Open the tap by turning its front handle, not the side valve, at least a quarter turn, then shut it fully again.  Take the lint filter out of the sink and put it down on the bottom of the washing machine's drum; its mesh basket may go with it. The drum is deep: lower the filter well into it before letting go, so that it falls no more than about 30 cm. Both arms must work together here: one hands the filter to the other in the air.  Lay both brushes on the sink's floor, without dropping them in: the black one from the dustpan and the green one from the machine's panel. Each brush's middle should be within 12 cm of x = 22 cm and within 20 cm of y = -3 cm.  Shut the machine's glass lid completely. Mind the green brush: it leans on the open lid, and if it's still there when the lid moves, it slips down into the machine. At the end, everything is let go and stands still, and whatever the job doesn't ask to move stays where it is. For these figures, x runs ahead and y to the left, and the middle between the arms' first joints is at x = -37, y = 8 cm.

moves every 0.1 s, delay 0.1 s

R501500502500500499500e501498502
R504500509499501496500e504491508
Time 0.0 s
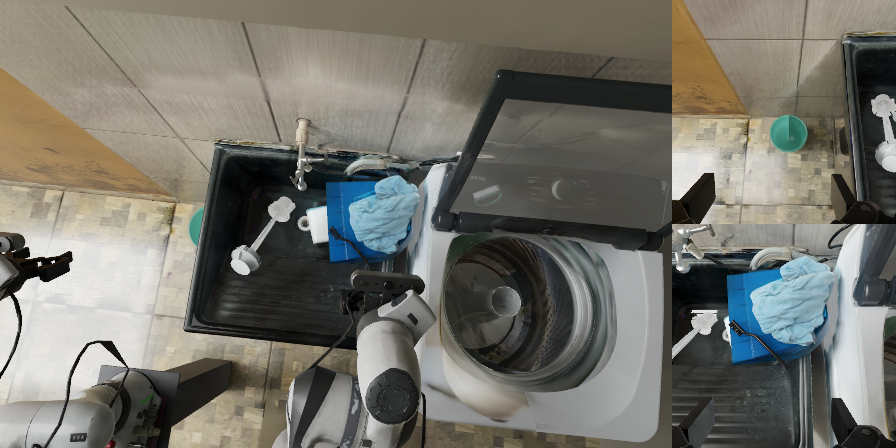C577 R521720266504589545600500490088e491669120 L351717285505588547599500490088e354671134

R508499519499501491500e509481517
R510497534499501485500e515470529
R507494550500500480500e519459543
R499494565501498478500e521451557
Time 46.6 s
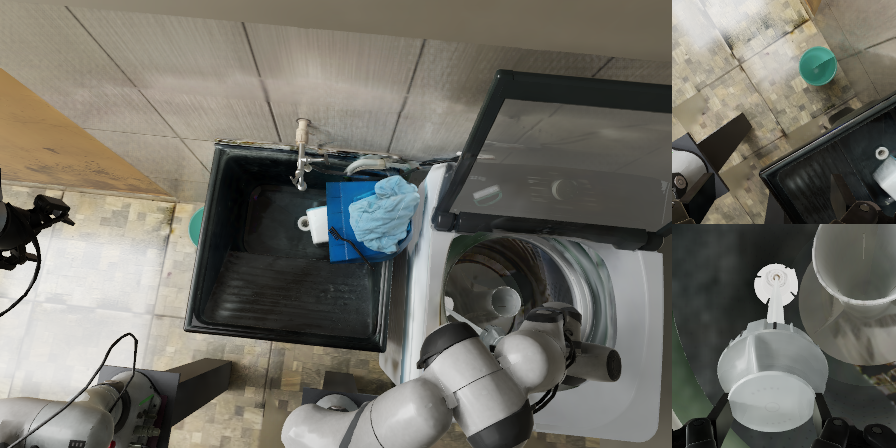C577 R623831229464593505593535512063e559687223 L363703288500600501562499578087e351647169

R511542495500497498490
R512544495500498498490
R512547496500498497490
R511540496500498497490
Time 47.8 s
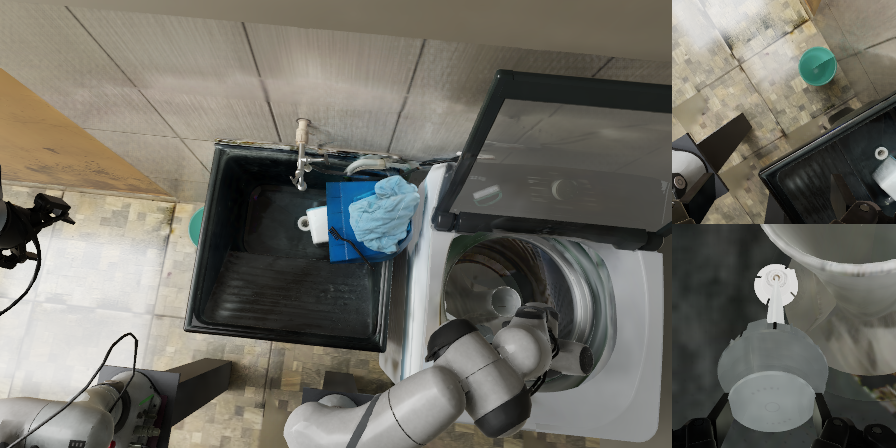C577 R624856229464593505593535512063e566706224 L363702288500600501562499578087e351647170

R508515496500497498490
R508516495500497498490
R507513495500498498490
R507511495500498497490
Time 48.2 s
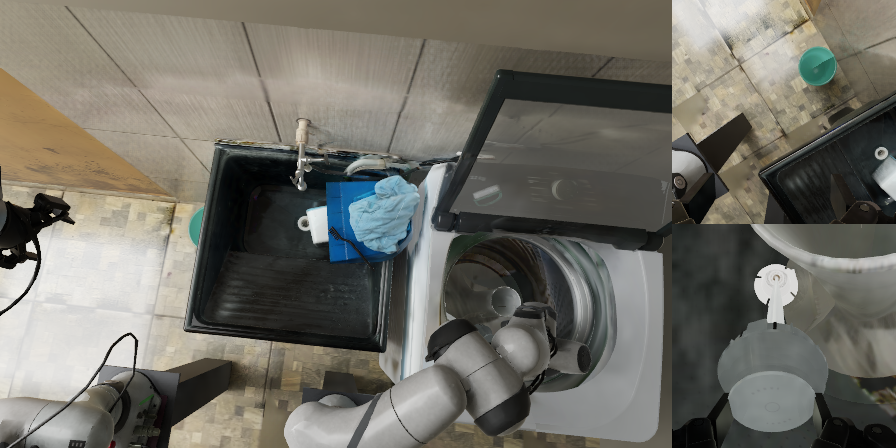C577 R624858229464593505593536512063e567709224 L363702288500600501562499578087e351647170

R507508495500498497490
R507506495500498497490
R506505495500497498490
R506505495500497498490
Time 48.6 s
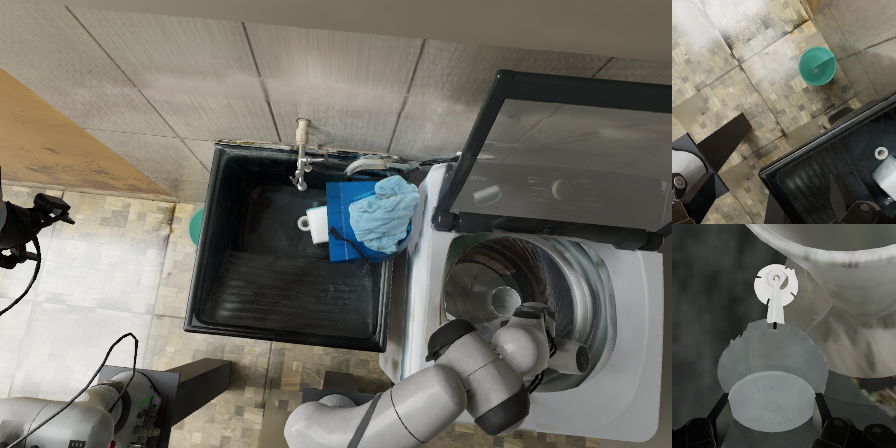C577 R625859229464593505593535512063e567710224 L363702288500600501562499578087e351647170

R505505495
R503504496
R502503497
hold
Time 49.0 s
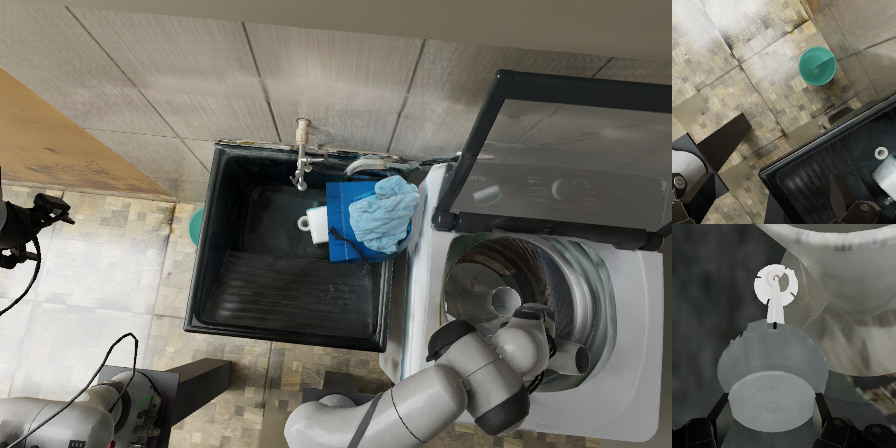C577 R626861228466594504593533514063e567710224 L363702288500600501562499578087e351647170

hold
hold
hold
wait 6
R499499499500500500525
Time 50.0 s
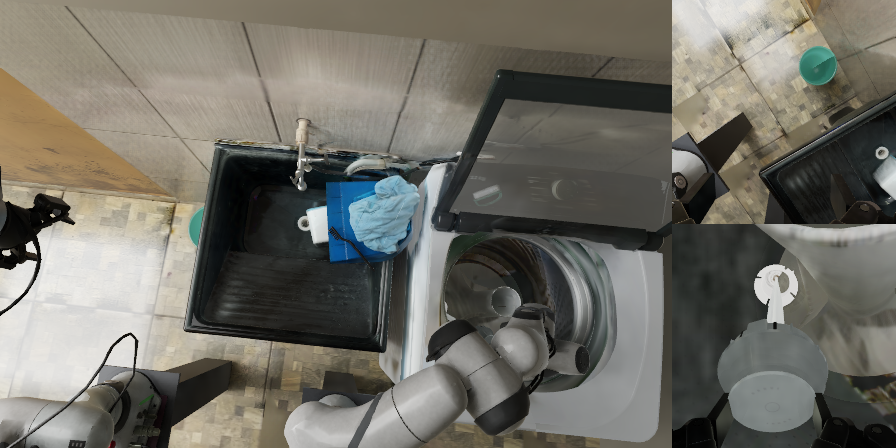C577 R626861228466594504593533514063e568711224 L363703288500600500562500579087e351647170

R499499499500500500525
R499499499500500500525
R499499499500500500519
R499499499500500500510
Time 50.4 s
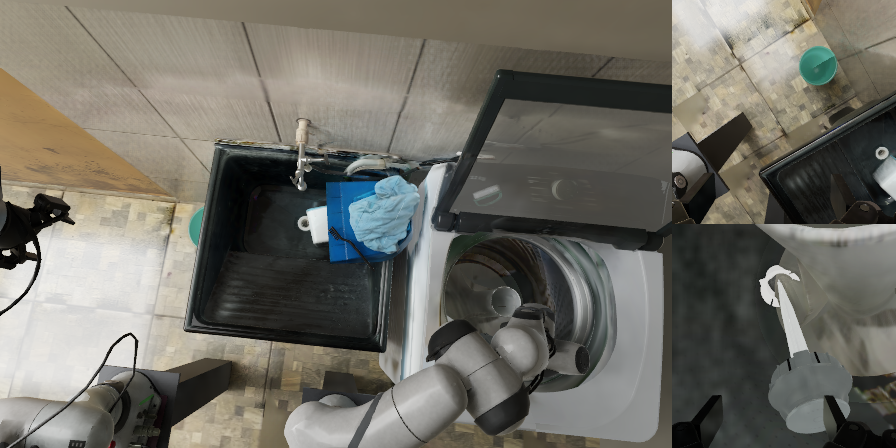C577 R626861228466594504593533514087e568711224 L363703288500600500562500579087e351647170

hold
hold
hold
hold
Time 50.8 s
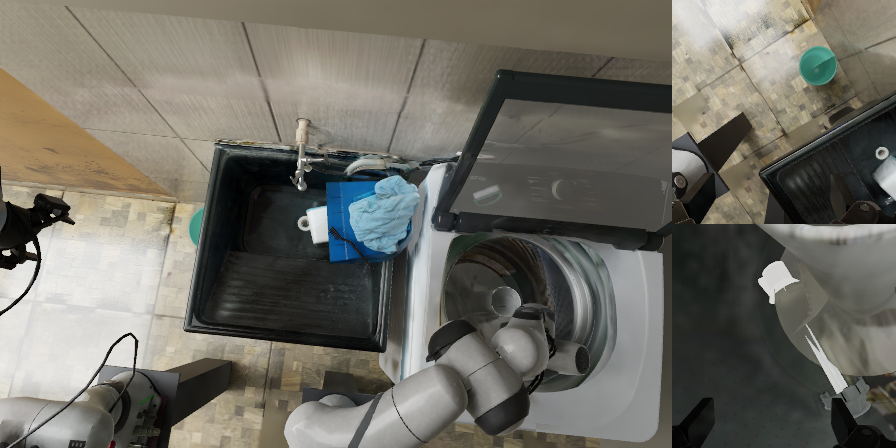C577 R626861228466594504593533514088e568711224 L363703288500600500562500579087e351647170

hold
hold
hold
R499475500
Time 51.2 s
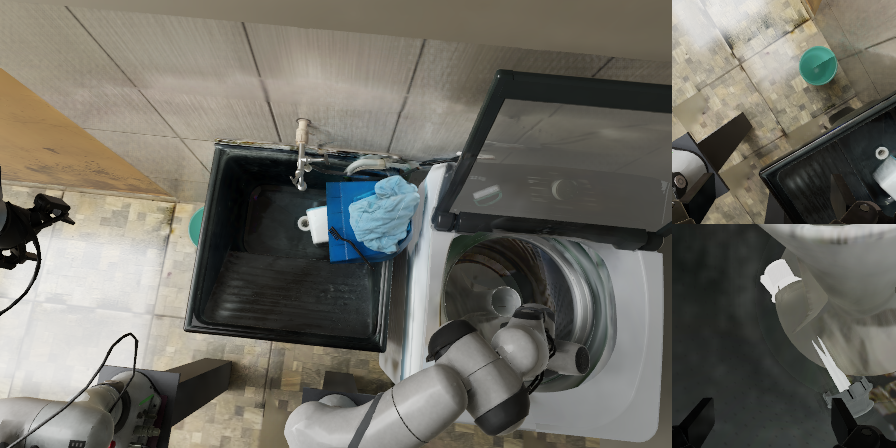C577 R626861228466594504593533514088e567709224 L363703288500600500562500579087e351647170

R499451500
R499429500
R496415501
R492409502
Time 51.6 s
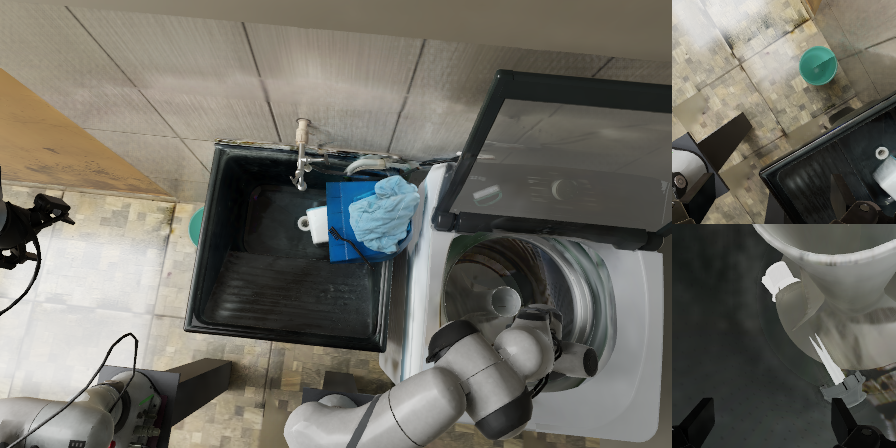C577 R629847227468595504594531515088e565701223 L363703288500600500562500579087e351647170

R489410502
R487413501499502502500
R487415501498502502500
R488417501498502502500
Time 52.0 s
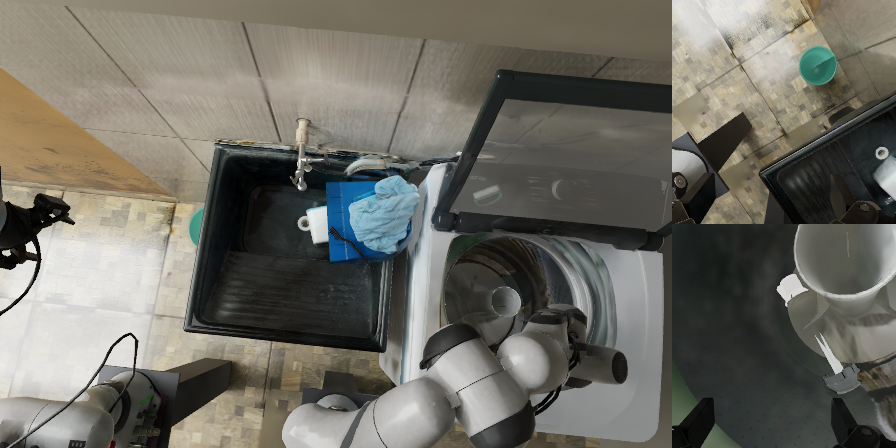C577 R629822228467594505593531516088e557684221 L363702288500600500562500579087e351647170

R489417501499502502500
R491417502499503502500
R492417501499503502500
R493416502499503501500
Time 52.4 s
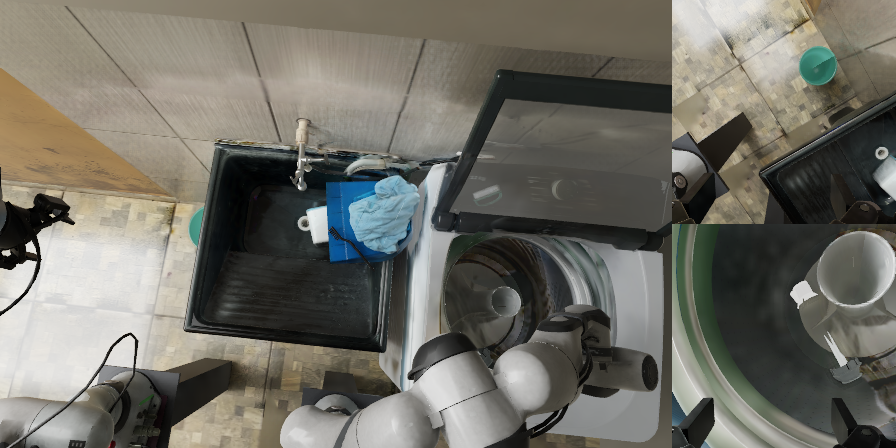C577 R628798227466594504593532517088e549670217 L363702288500600500562499579087e351647170

R493416502
R490417503
R486417504
R478420505
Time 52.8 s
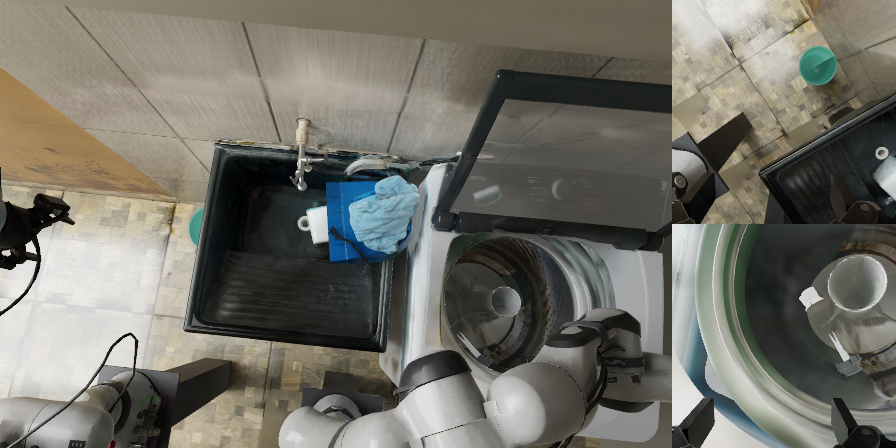C577 R626774227466594505593532516088e541660210 L363702288500600500562500579087e351647170

R471422505
R462425506
R455428505
R451429505
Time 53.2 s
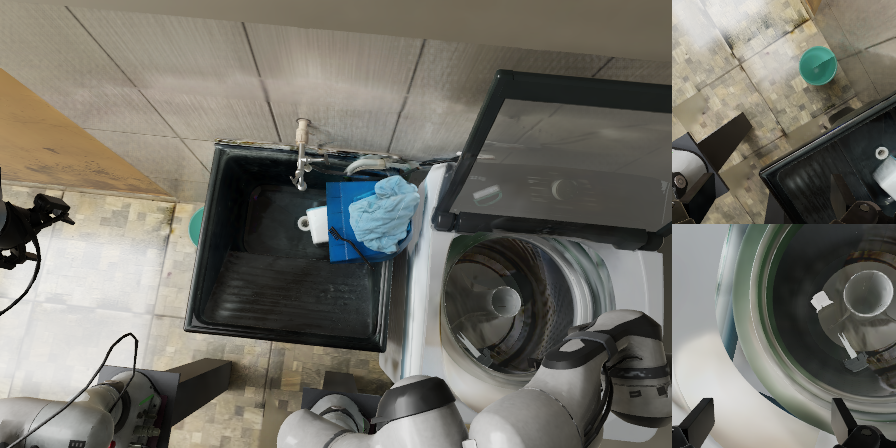C577 R618753228466594504593533516088e530651200 L363702288500600500562500579087e351647170

R449430505
R448430504
R449430504
R463450503
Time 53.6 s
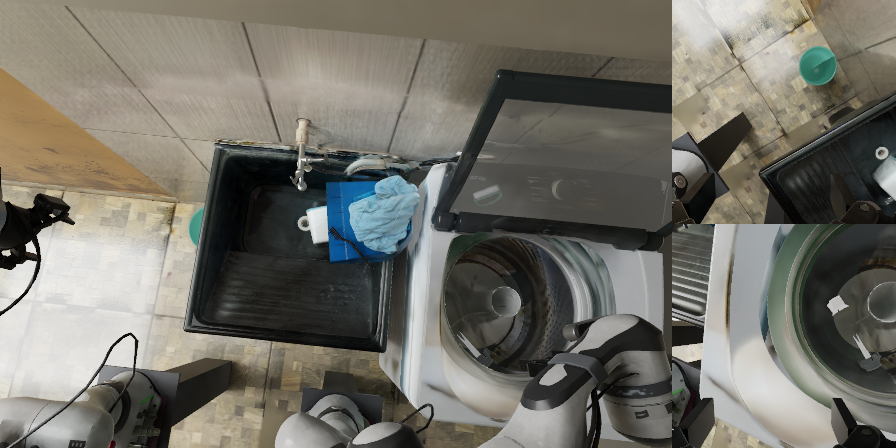C577 R604733229466594504593533516088e519645187 L363702288500600500562500579087e351647170

R477470502
R489488501499503500500
R495498500497503501500
R498500501496502501500
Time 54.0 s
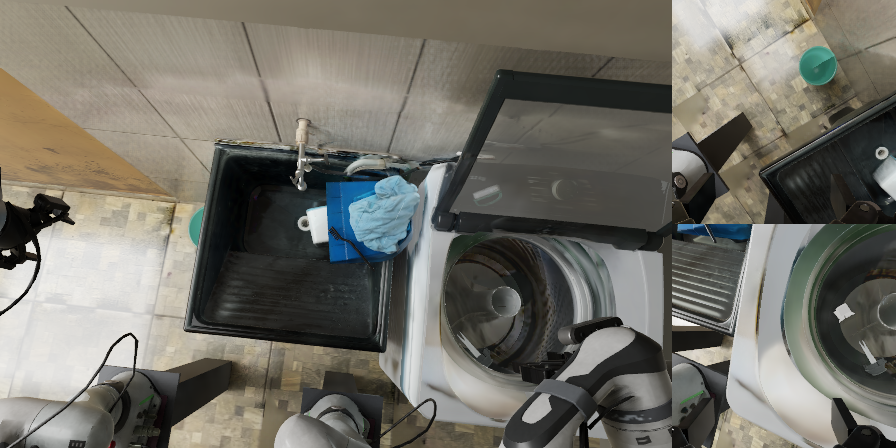C577 R599725229466594506593532517088e514644179 L363702288500600500562500579087e351647170

R500499502497502501500
R501497503497502500500
R503497502
R503497500
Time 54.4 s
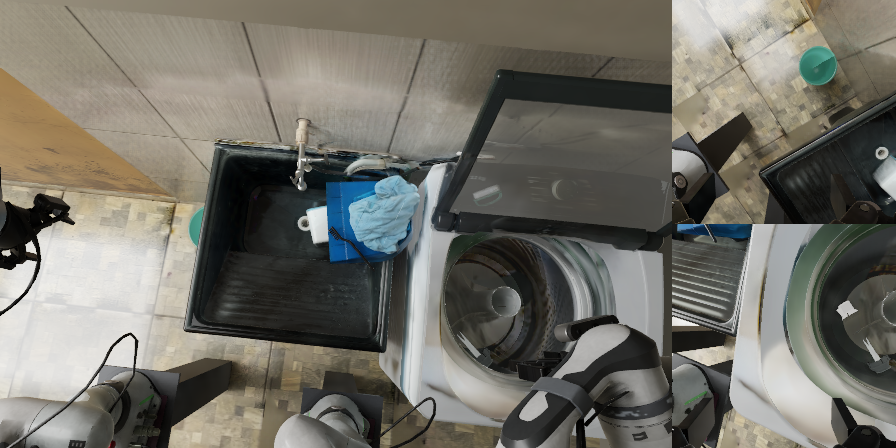C577 R598726230466594505593533515088e514644179 L363702288500600500562500579087e351647170

R504497499
R504497499
R503498499
R502499499
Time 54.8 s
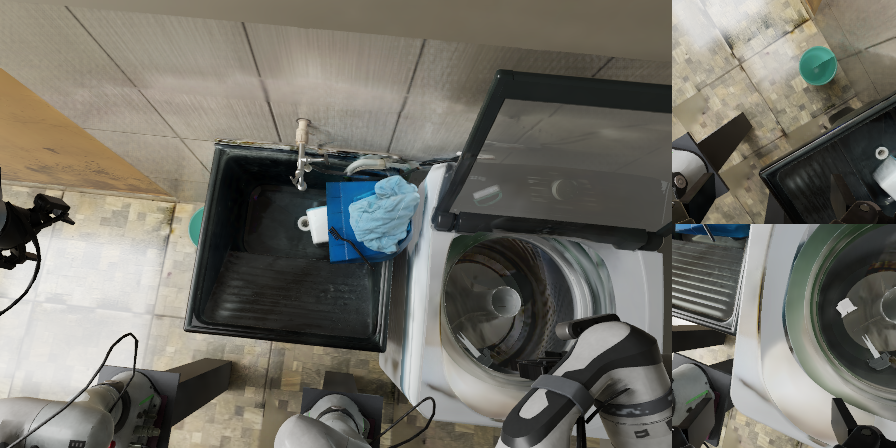C577 R598725230466594504593533514088e514644180 L363702288500600500562500579087e351647170

hold
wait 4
R496503508501498500500e499500500
R485512528500495498500e497499501
R468525556499490495500e493499502
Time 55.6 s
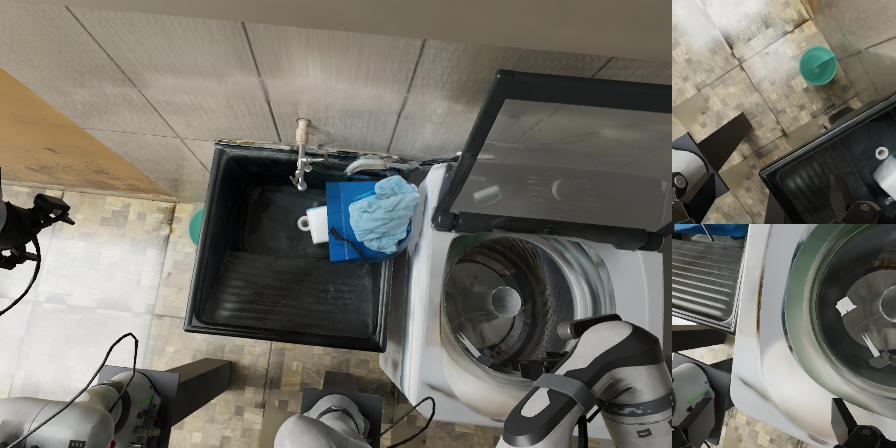C577 R598725231466594503593533515088e514644181 L363702288500600500562500579087e351647170

R444540586499485491500e487498503
R417552605499481487500e481497500
R431542577500485489500e483498496
R415543571501484487500e480497489
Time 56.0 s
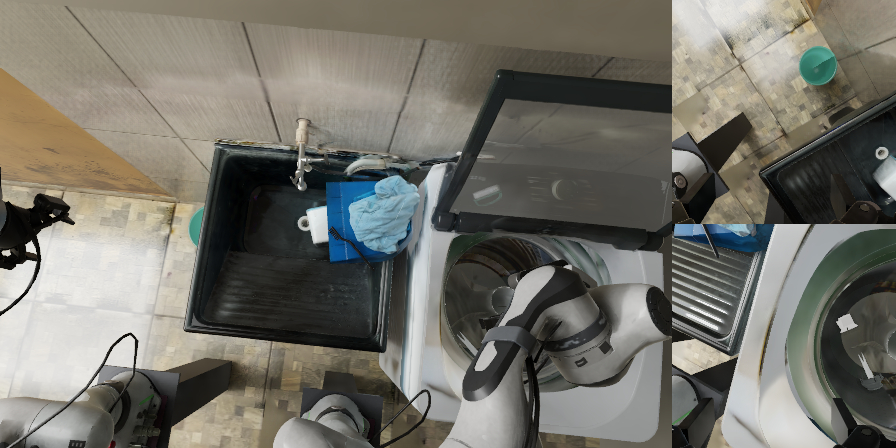C577 R580737259474596494591527531088e512643184 L363702288500600500562500579087e351647170

R400543563505482486500e477497482
R378546561508479484500e473497476
R404534539507484487500e478497476
R403533525507484488500e479498474
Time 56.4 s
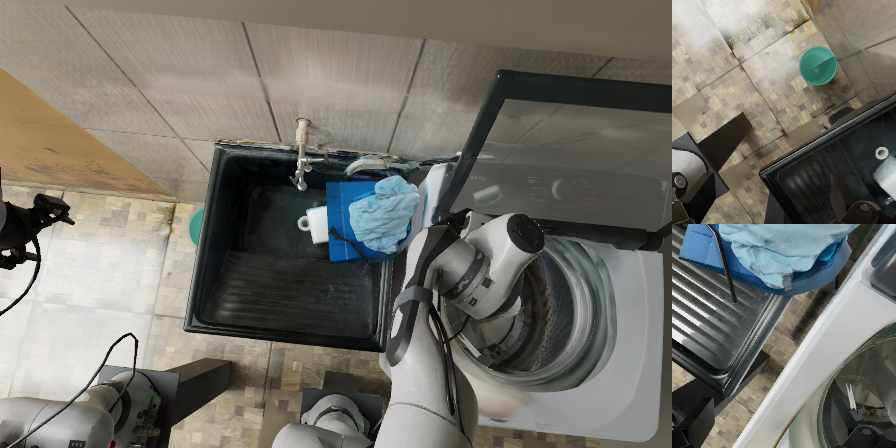C577 R548750280487599492585515550088e507643185 L363702288500600500562500579087e351647170

R413530513509485489500e481499473
R419528507510486490500e483499473
R437522500508489492500e486500475
R464512495507494494500e491500478
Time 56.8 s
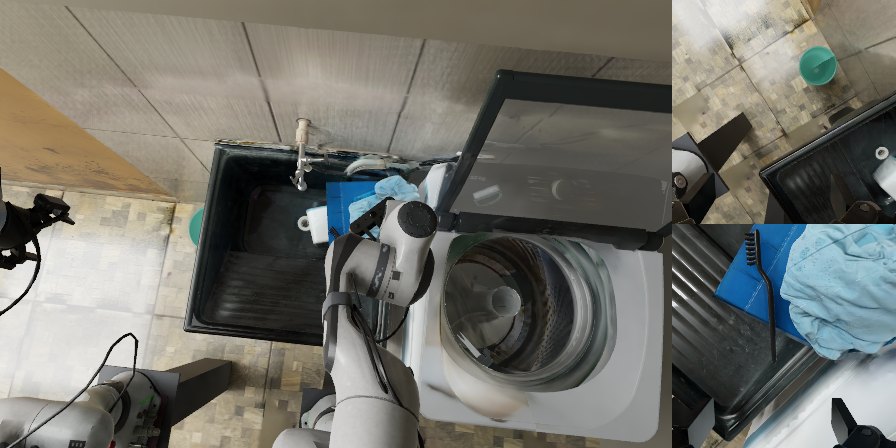C577 R523759286497600495577506563088e502642182 L363702288500600500562500579087e351647170

R488504494505498496500
R501500495505501498500
R504499496504501498500
R504500496504502498500
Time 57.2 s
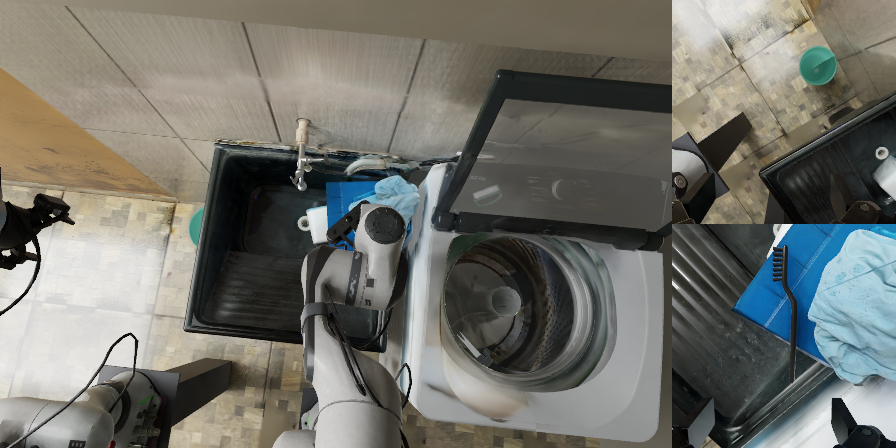C577 R519760285499600496575503566088e501642180 L363702288500600500562500579087e351647170

R503500496504502499500
R502500496503501499500
R501499496
R500499498
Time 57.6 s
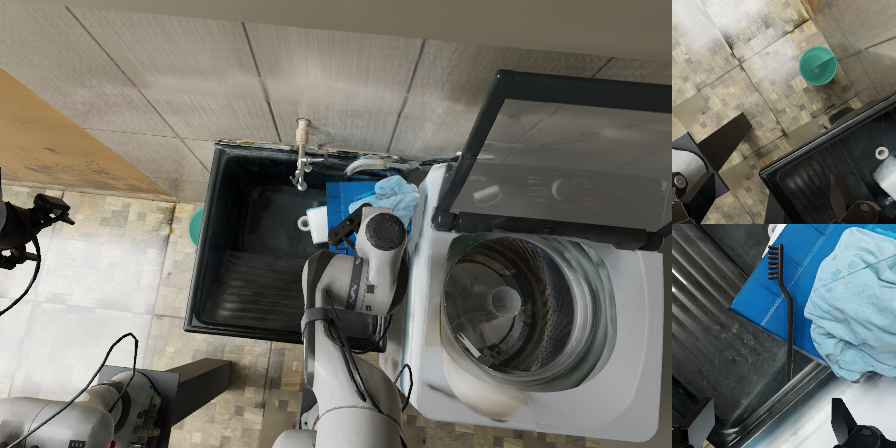C577 R520760284500600499576501565088e501642178 L363702288500600500562500579087e351647170

hold
hold
hold
hold
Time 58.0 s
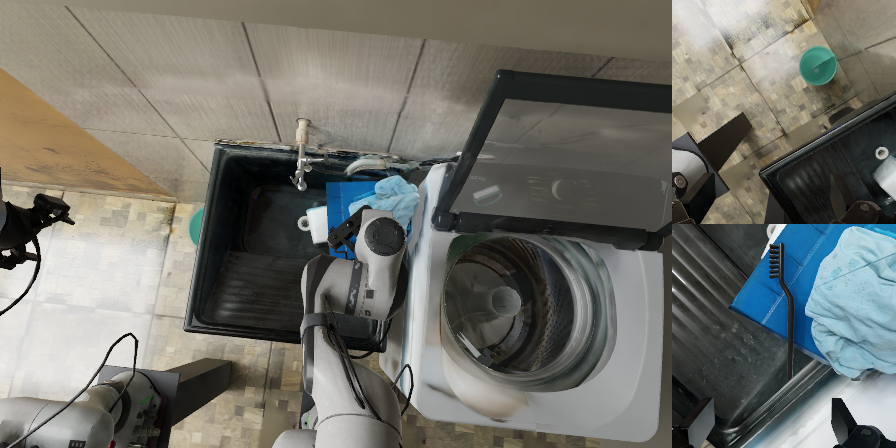C577 R520760284500600500576500565088e500642177 L363702288500600500562500579087e351647170

hold
hold
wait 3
R500515508500500500460
R500528514500500500460
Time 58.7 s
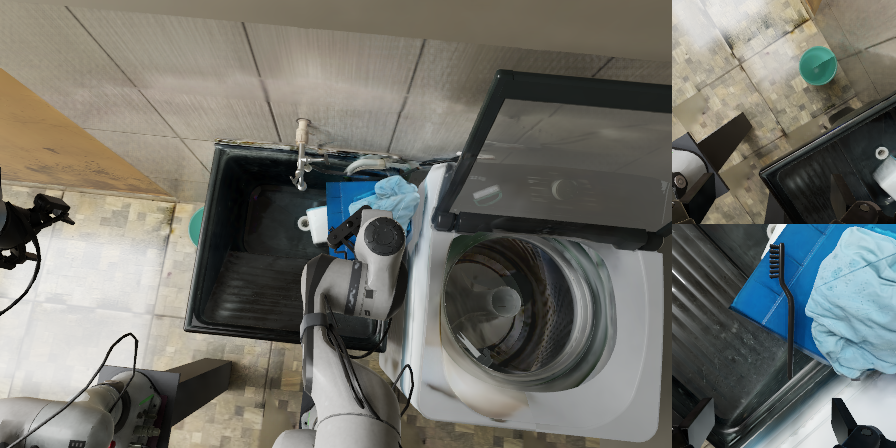C577 R520760284500600501576500565086e501642179 L363702288500600500562500579087e351647170

R499538518499500500460
R499545516499500500460
R499546515499501501460
R499542511499501501468
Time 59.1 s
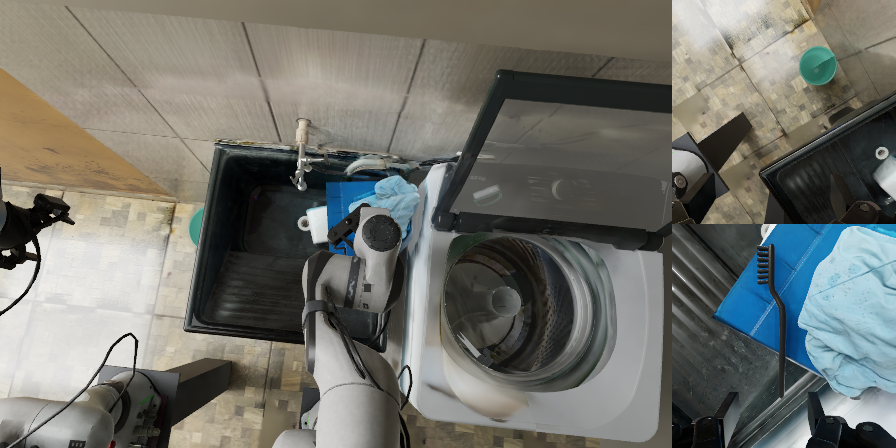C577 R520771288501600501576499565046e502643187 L363702288500600500562500579087e351647170

R498537507499501501478
R498533505499501501488
R497530503
R497525502
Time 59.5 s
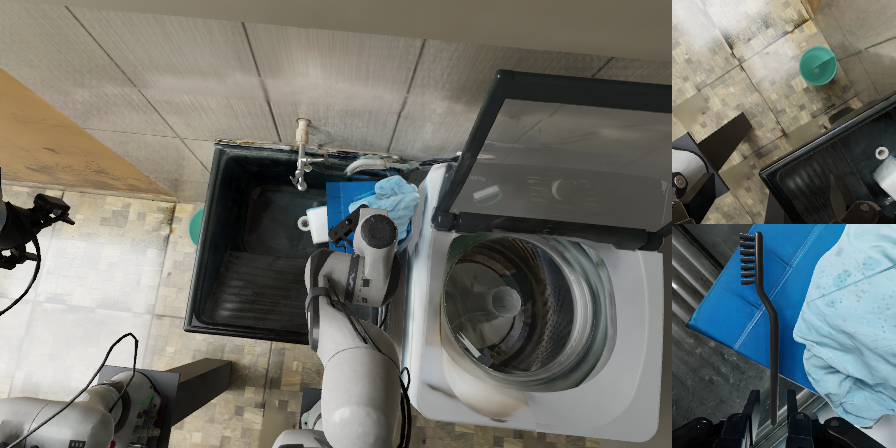C577 R520781290501600500576500565024e503644196 L363702288500600500562500579087e351647170

R497522501
R497514501501501501476
R497508500501501501476
R496503500501501501478
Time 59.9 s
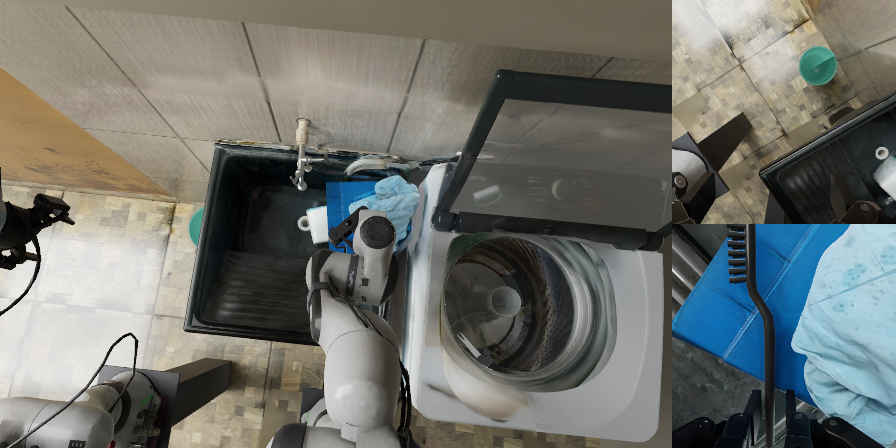C577 R520787290501600499576500565017e504645201 L363702288500600500562500579087e351647170

R496500499500501501488
R496500499500501501493
R497500499500500501493
R497500499500500501493
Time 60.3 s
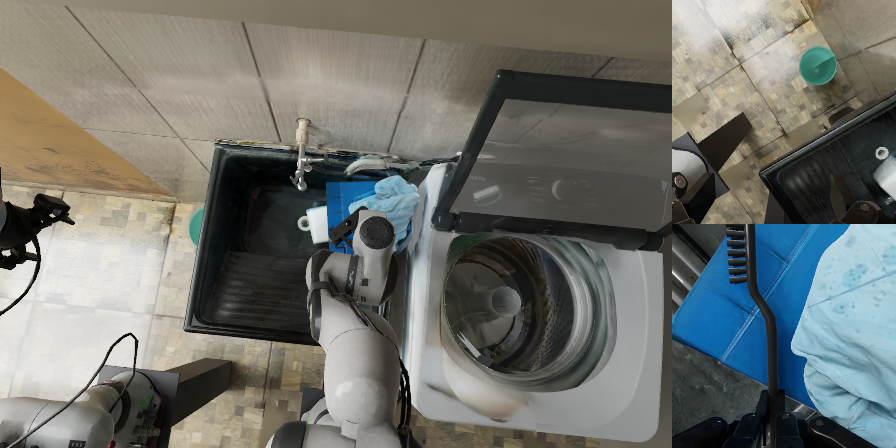C577 R520788290501600500576499565007e504645202 L363702288500600500562500579087e351647170

R497500499
R497500499
R498500499
hold
R499493498
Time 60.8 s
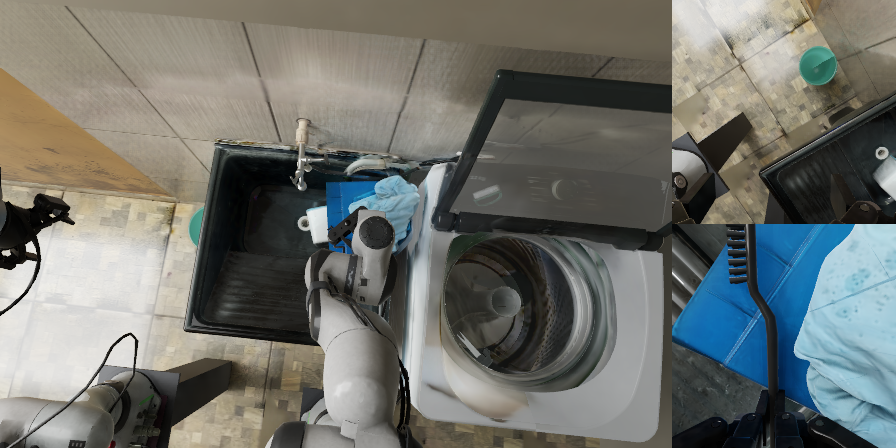C577 R519788291500600500577500564007e504645202 L363702288500600500562500579087e351647170

R499487497
R497476490
R496466482
R495457472
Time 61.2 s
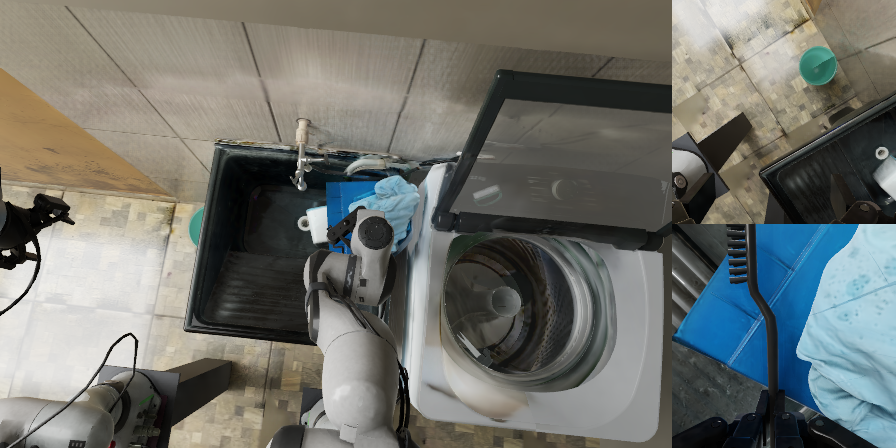C577 R518785290500600500576500565007e503644198 L363702288500600500562500579087e351647170

R493451465
R495461470
R497473478
R500485486
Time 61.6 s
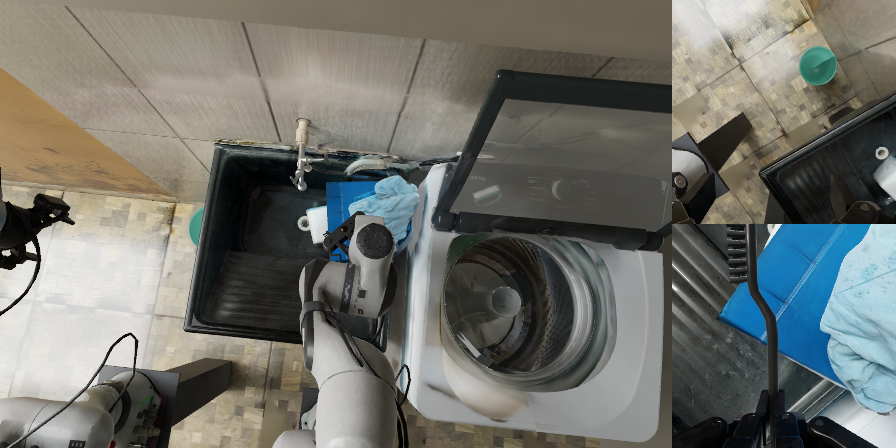C577 R517775284500600501576500565007e502643187 L363702288500600500562500579087e351647170

R501493491
R502496494
R503497497
R503496499
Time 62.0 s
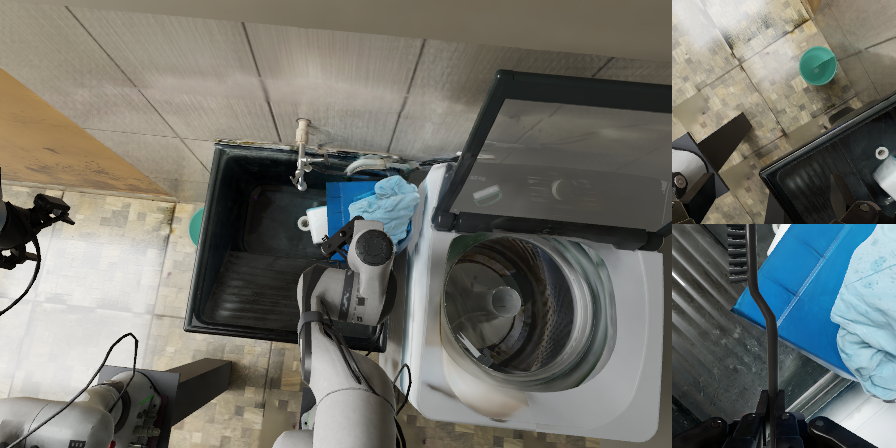C577 R516773281499600500576500565007e501642182 L363702288500600500562500579087e351647170

R503496500
R503497501
R503498501
R503499502
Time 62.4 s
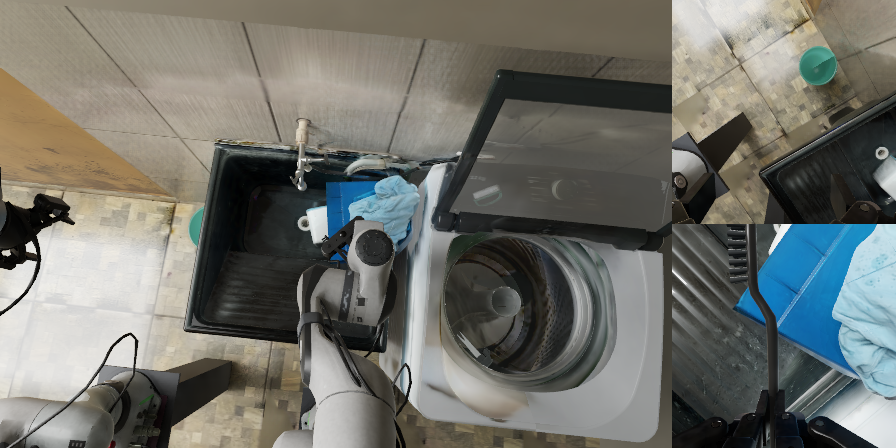C577 R516773281500600500576500565007e501642182 L363702288500600500562500579087e351647170

R503500501
R502500501
R502500501
hold
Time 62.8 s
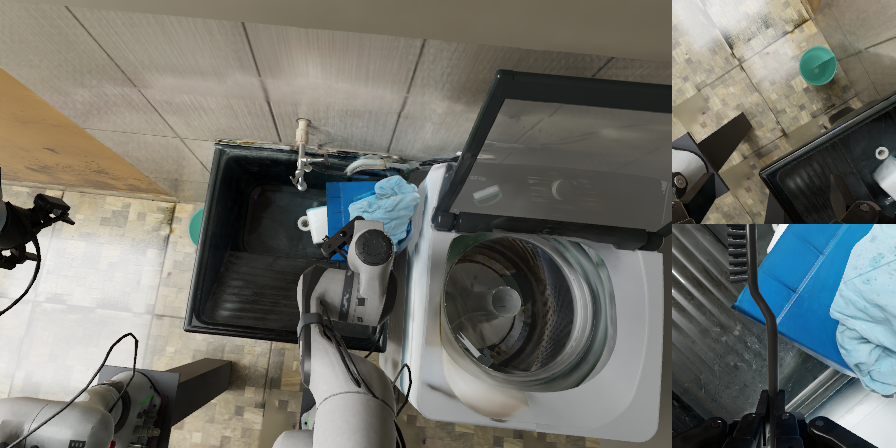C577 R517772281500600500576500565007e501642181 L363702288500600500562500579087e351647170

hold
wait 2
R485502504500503501493
R470502507500506501493
R456503510500508502493
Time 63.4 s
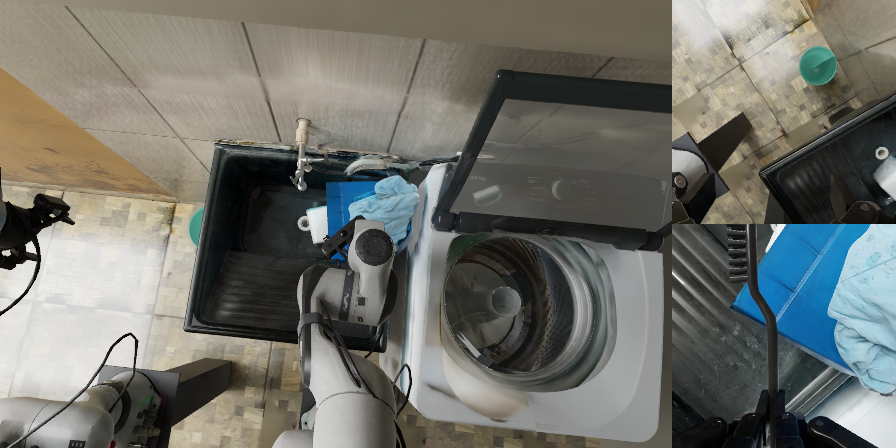C577 R516772281501600500578500563007e500642182 L363702288500600500562500579087e351647170

R460503509500506502493
R456504510499507503493
R455505511499509504493
R449505513499510505493
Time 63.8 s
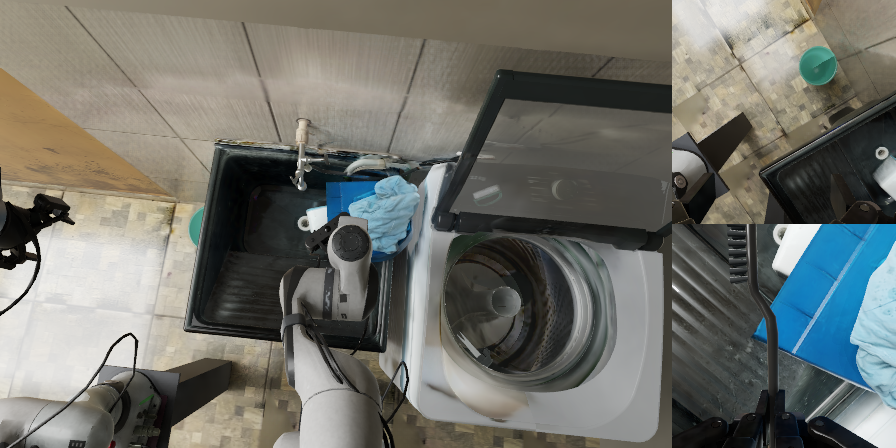C577 R506772283501600500581499558007e499642182 L363702288500600500562500579087e351647170

R458505510499508505493
R456505510499508504493
R455505511499509504493
R449505512499510504493
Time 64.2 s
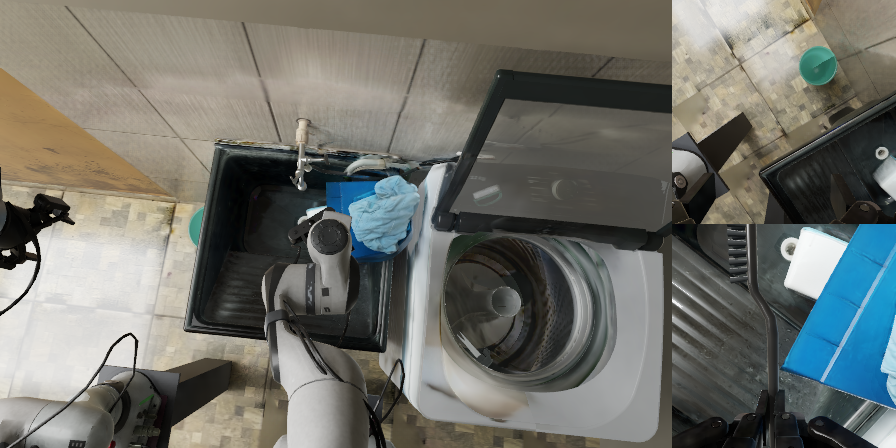C577 R495773286499600499586501552007e498642185 L363702288500600500562500579087e351647170

R457505510499507504493
R456505510499508505493
R454506510499509505493
R448506512500510505493
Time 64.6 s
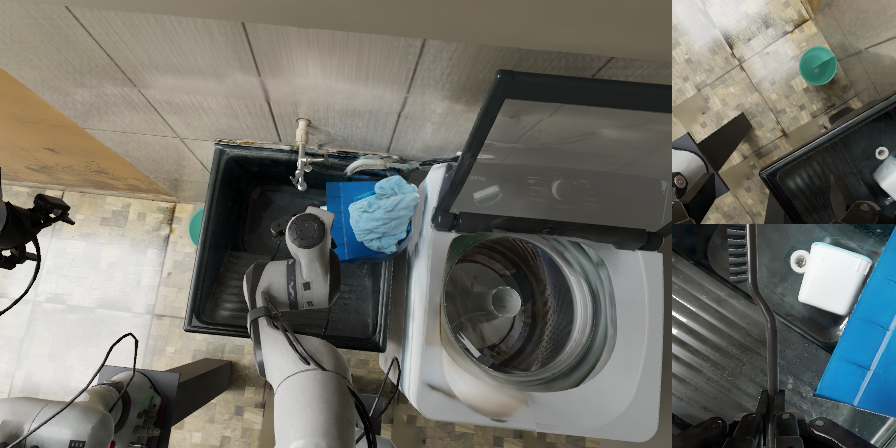C577 R482773289497600499590503544007e497643189 L363702288500600500562500579087e351647170

R457505510500508504493
R455506511500508504493
R453506512500509505493
R448507513500510505493
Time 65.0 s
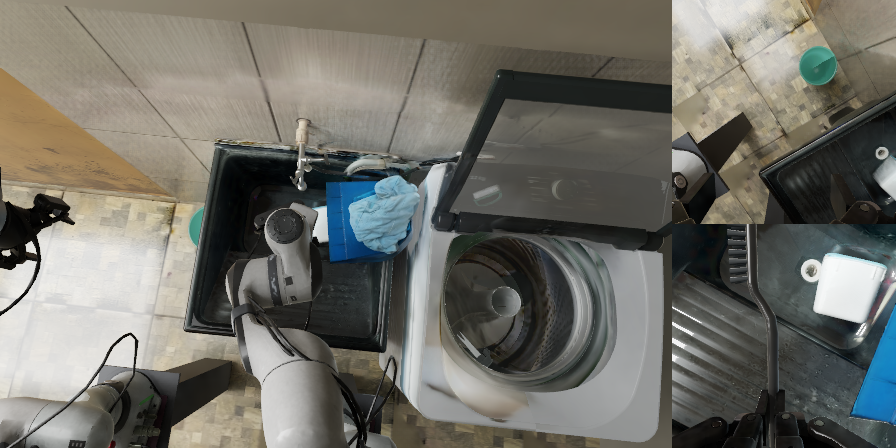C577 R472773291497600499592504538007e495643192 L363702288500600500562500579087e351647170

R456507511500508505493
R455509513500508505493
R453510514500510505493
R448512517500511505493
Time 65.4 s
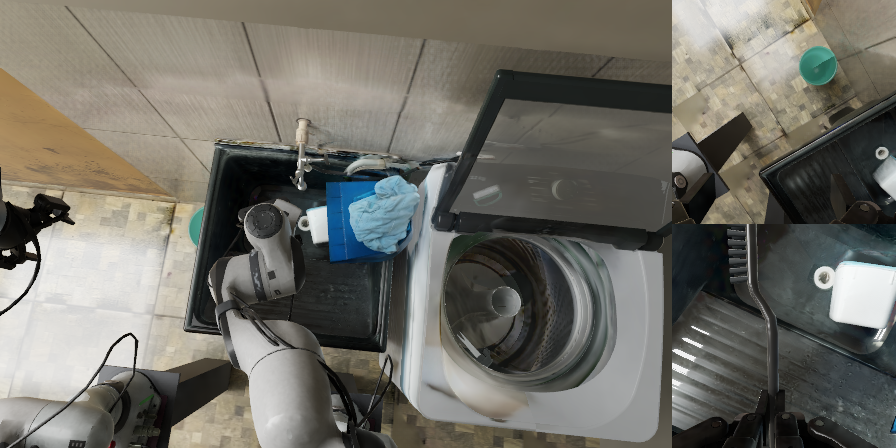C577 R460774293495600499595505530007e493644197 L363702288500600500562500579087e351647170

R456511514500509505493
R458518517500509505493
R460524520500511505493
R458530524500513505493
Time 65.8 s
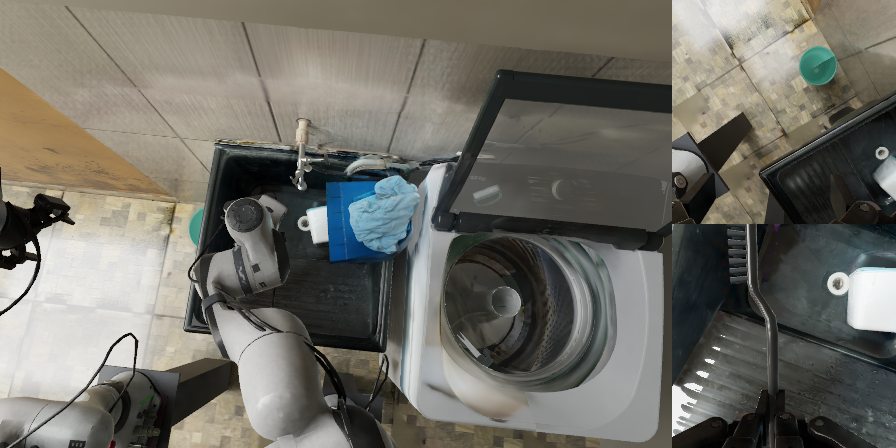C577 R449776297492600499598508521007e492646204 L363702288500600500562500579087e351647170

R466526520500510504493
R472532522500509504493
R477537524501510503493
R479543528501511503493
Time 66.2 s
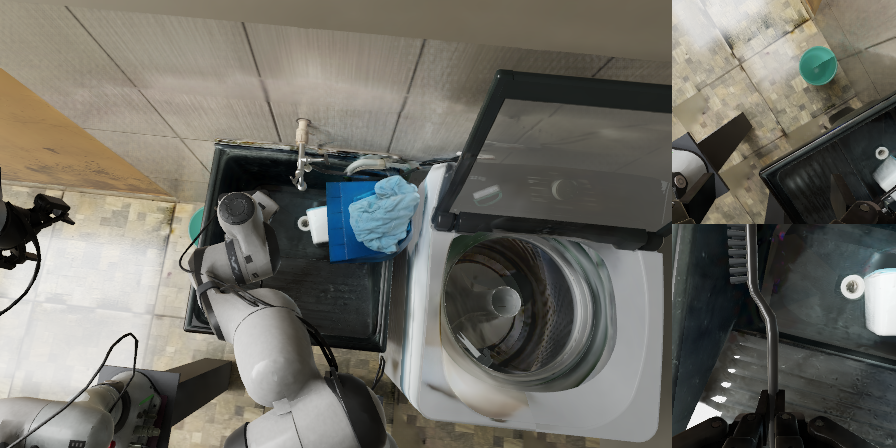C577 R442783302489599499599511510007e490650214 L363702288500600500562500579087e351647170

R483536522501508503493
R487539523501508503493
R490541525501508502493
R492545527501510502493
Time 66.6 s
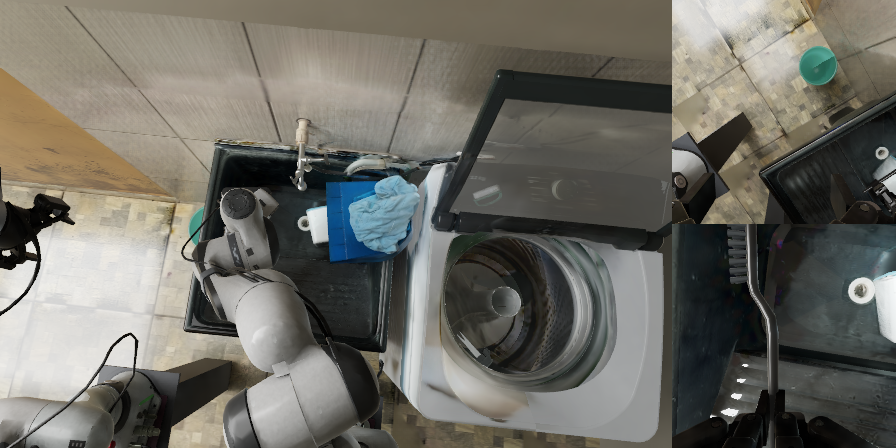C577 R439793308487599500599513502007e488656223 L363702288500600500562500579087e351647170

R492538522501507502493
R492541522501507502493
R492543523501508502493
R492547525501509502493
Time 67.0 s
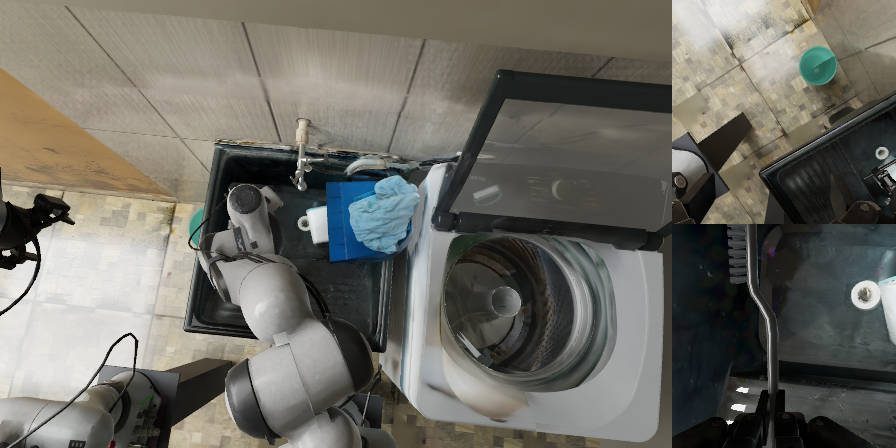C577 R438802313486599500599514495007e487661231 L363702288500600500562500579087e351647170

R492539520501507501493
R492543519501507501493
R492546518501506501493
R493550518502507502493
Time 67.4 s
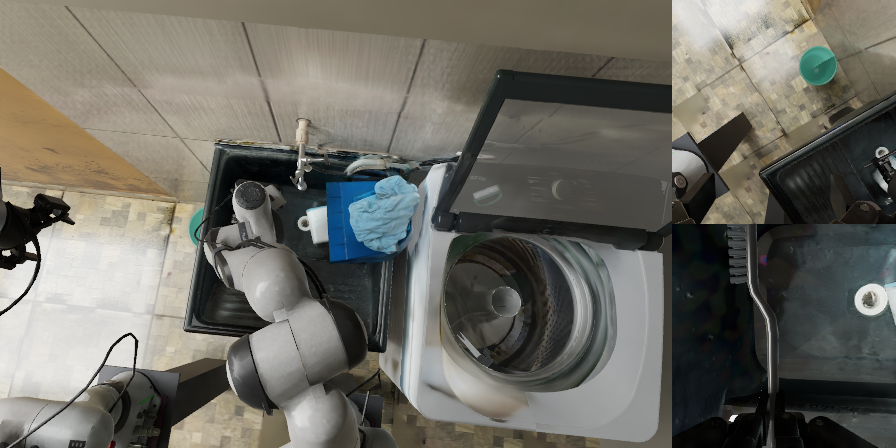C577 R438812318485599501598515488007e485669239 L363702288500600500562500579087e351647170

R494542514502505502493
R495545512501505501493
R495547510501504501493
R494551510501504501493
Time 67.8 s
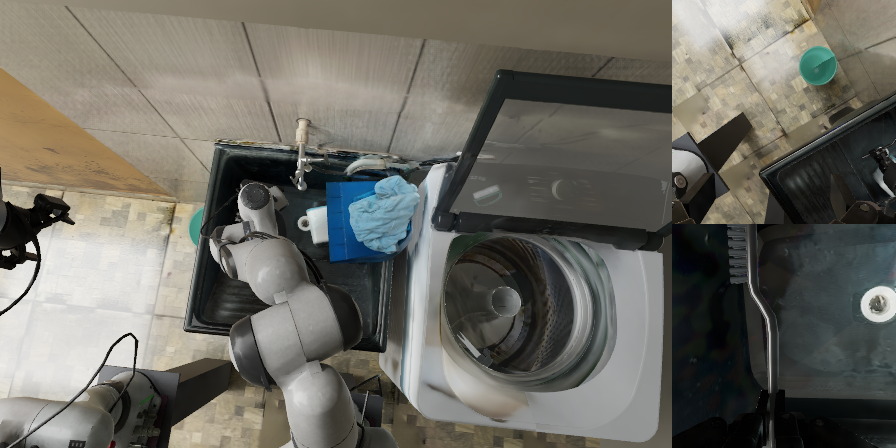C577 R438824322484599501597516484007e484678246 L363702288500600500562500579087e351647170

R494543508502503501493
R495546506502503501493
R495548505502502501493
R496553504
